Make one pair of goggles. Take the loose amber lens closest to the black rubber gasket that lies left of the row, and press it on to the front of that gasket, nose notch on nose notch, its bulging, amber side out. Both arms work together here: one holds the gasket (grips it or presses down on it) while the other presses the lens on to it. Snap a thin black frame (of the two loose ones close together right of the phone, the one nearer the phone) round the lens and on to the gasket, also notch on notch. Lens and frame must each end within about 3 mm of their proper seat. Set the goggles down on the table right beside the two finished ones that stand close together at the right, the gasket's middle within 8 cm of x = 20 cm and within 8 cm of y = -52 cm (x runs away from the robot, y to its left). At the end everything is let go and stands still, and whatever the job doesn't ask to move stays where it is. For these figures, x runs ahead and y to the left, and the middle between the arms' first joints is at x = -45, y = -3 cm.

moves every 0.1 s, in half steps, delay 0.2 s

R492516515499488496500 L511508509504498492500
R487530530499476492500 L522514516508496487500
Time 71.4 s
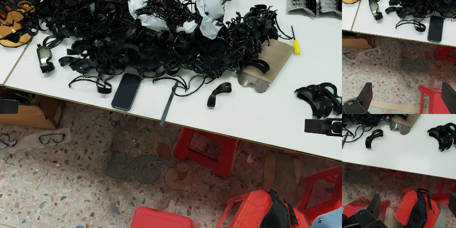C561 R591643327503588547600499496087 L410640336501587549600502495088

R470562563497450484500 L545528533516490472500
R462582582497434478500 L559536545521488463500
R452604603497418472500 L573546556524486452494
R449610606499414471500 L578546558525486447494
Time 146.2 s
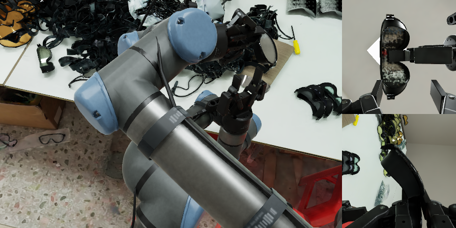C561 R560623376584533544525406523019 L550639361505406533416478451065

R640578542477502539490 L419524491494502532500
R633582540477502539490 L413528491492502532500
R618602532479502537490 L413528491494502534500
R604616526480502536490 L419526491494502532500
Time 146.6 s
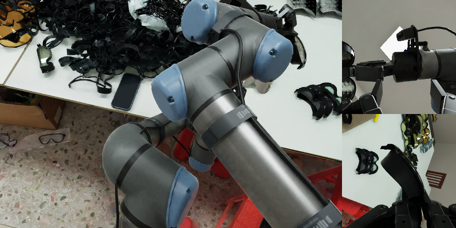C561 R583635384574557536547418534019 L537643360521409537421462452065

R587638521482502534490 L439518493497502524500
R580644520482502534490 L454514494497502518500
R575652515483502531490 L480504498500502506500
R573650516483504531490 L491500499
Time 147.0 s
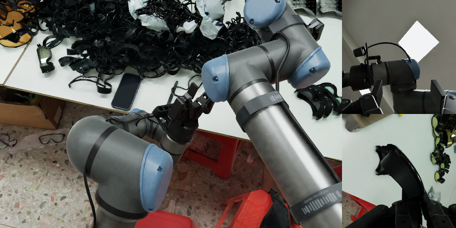C561 R600658388559576528563435542019 L525647359536415539427449455065

R573650516483504531490
R573650518481502532490
R570648514483502531490
R566644516484502528490
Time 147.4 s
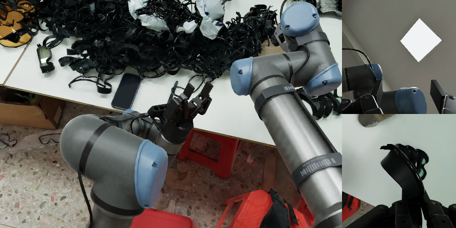C561 R614685391543588518576454546019 L524647358537415539427448455065

R553632518489502523490
R544628519491500516490
R531616517493500511490
R528610516495500510490
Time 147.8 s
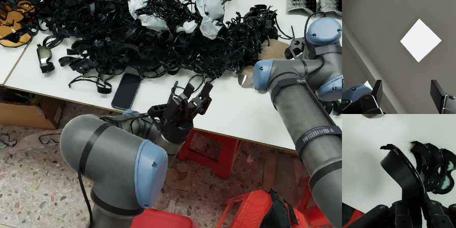C561 R624710395529595510582470549019 L524647359537415539427448455065

R519582513496500508490
R514560510
R506526506
R504512501
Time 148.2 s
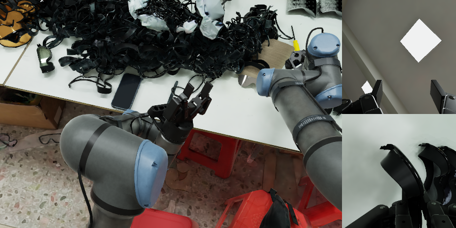C561 R628727397525597508583475550019 L524647359537415539427448455065

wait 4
R502508499
R503516501
R505534503
R507546502
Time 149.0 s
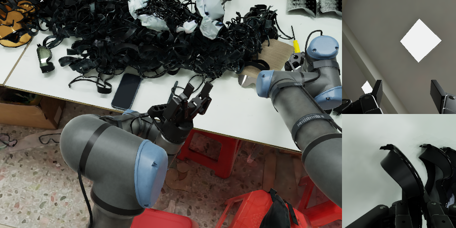C561 R628729398525597508583475550019 L524647359537415539427448455065

R507550502
R507546502
R504534501
R502526499
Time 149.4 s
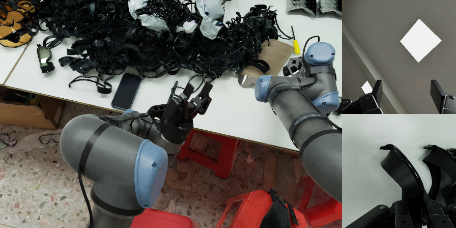C561 R629737398525597508583475550019 L524647359537415539427448455065

R499516498
R500512500
R500506500
hold
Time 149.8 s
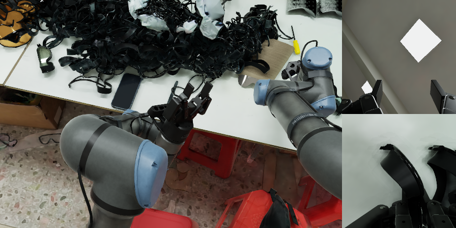C561 R630740398525597508583475550019 L524647359537415539427448455065

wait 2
R500502500
R500504500
R500506500
R500508500
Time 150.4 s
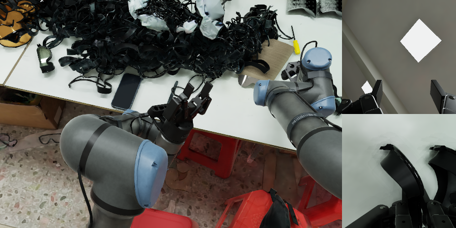C561 R630741398525597508583475549019 L524647359537415539427448455065

R500506500
R500500500
hold
hold
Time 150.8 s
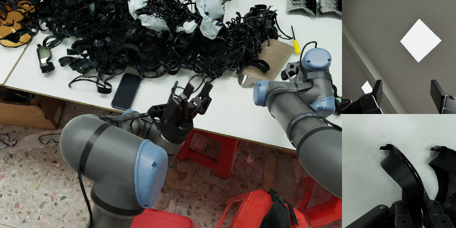C561 R630741398524597507583475550019 L524647359537415539427448455065

R499496498
R501496497
R501494497
R501494497
R499494498500500500519
R500496500500500500519
R500494500500500500519
R498492501500500500511
R496476499
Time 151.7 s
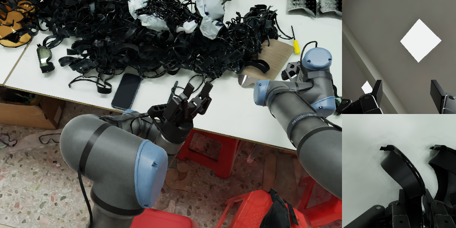C561 R630741398524597507583475550037 L524647359537415539427448455065

R491464499
R487440498
R485426499
R489408497
